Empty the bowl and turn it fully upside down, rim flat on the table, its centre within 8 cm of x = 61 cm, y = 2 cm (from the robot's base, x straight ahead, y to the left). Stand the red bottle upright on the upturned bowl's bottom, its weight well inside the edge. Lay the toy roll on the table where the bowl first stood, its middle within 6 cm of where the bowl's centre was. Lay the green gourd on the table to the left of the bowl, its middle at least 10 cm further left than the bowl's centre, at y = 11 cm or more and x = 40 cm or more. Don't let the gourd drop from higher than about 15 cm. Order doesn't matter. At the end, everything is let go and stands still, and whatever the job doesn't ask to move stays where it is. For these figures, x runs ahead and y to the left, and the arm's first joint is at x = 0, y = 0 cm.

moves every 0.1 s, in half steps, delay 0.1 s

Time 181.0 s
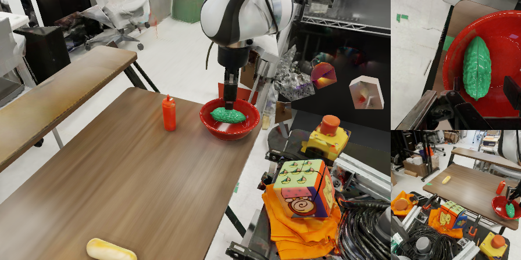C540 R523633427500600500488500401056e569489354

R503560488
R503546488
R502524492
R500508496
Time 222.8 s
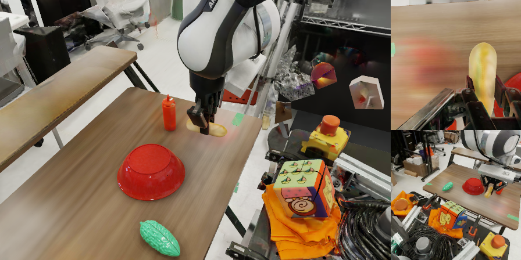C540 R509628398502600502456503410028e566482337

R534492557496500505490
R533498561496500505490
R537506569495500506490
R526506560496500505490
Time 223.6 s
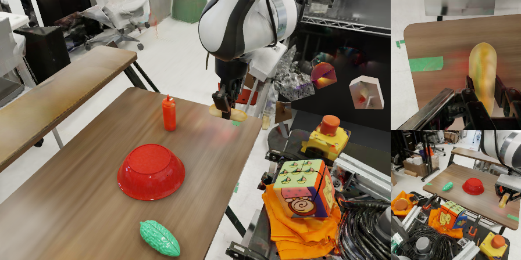C540 R522631414502600501453502412028e568484345

R499558535
R491550527497498505490
R486544520497498505490
R485536517497498505490
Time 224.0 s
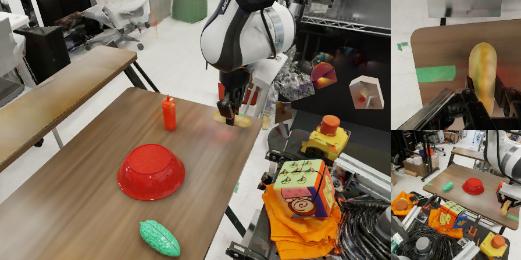C540 R525640418503600501453502412028e565489350

R484530514496498507490
R486526515496498507490
R487518514496498507490
R487518514497498505490
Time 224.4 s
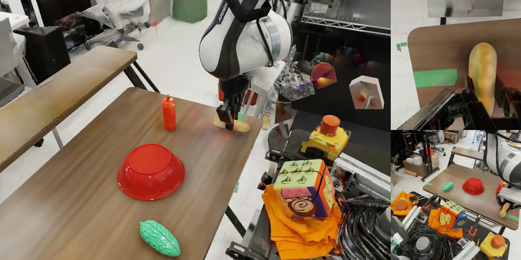C540 R525644418503600501454502411028e563492352

R486518511497498505490
R485520508496498507490
R485516508496500507490
R487512509496500507490
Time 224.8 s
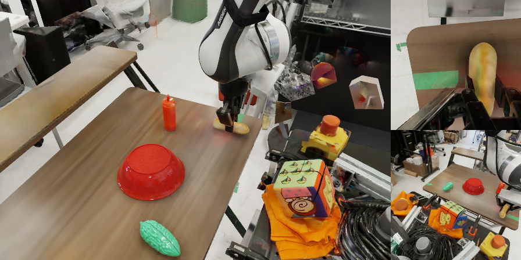C540 R525646419503600501454502411028e562494353

R487508509497498505490
R487504509497498505490
R485504508497498505490
R487502509497498505490
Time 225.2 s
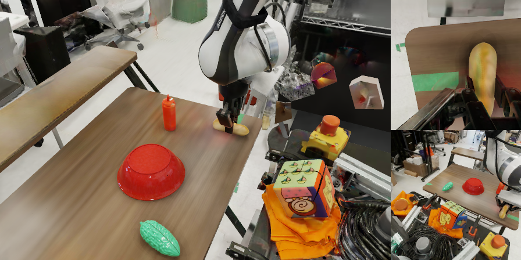C540 R525647419503600501453502412028e562494354

R489504508497498505532
R493502505498500504532
R497502501499500502532
R498500499499500502524
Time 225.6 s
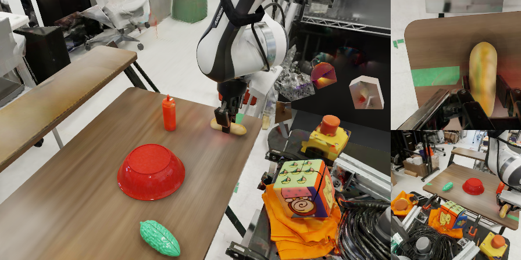C540 R524647420500600500454500411041e562495355

R499500497500500500515
R499500497500500500505
hold
hold
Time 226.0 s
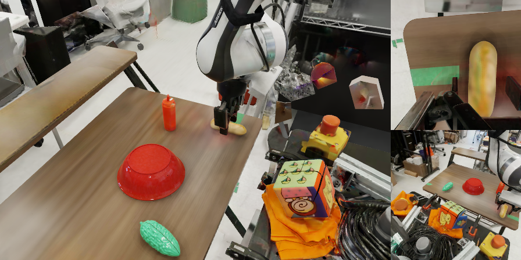C540 R523647420500600500454500411061e562495355

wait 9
R500466500
R498434499
R475400501500500500520
R454372498498500499520
R431364495497500496518
R419368496497502496508
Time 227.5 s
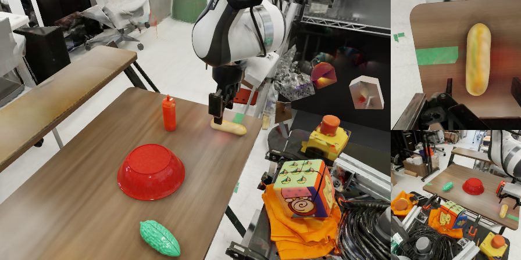C540 R518637422498600501454500411076e564491351

R418396500
R420424503498502495500
R430448506499502493500
R432468511500502491500
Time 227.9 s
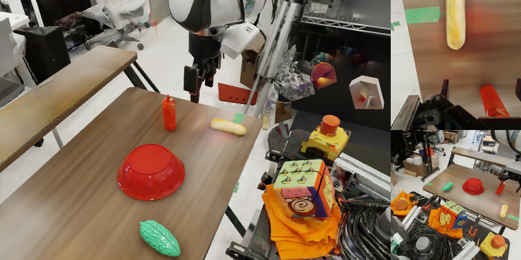C540 R503621421496600500455498411081e565487346

R435484515500502491500
R440496517500502491500
R449502517500502491500
R462506515502502492500
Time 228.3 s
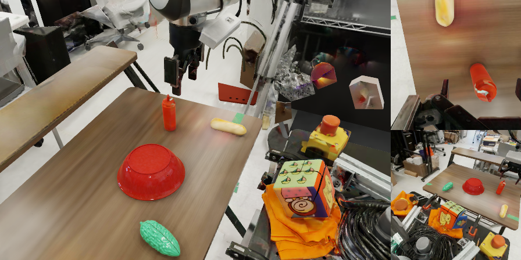C540 R493617422496600499454498411081e562489346

R470506512502502492500
R474504507502502492500
R479502507500502491500
R481502506500502491500
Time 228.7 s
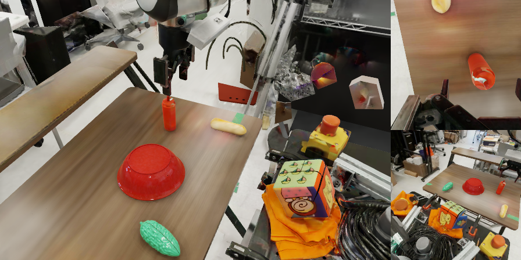C540 R488618423497600500454498411081e559492347

R483502507500500491500
R483502507502500492500
R484502506501502494500
R489502504501502494500
